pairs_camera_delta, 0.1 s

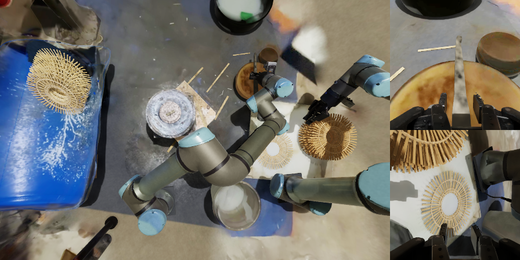R 579 -51 808, -32 68 66, -25 61 -75, 36. L 365 -335 939, -4 -52 85, 100 0 5, 40. Camera 928, 5 -5 -100

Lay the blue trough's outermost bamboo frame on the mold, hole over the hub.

R: position x=+0 y=+0 z=+0 | L: position x=+0 y=+0 z=+0 rotation rx=-0.1 ry=-0.1 rz=+0.0 grip=+4
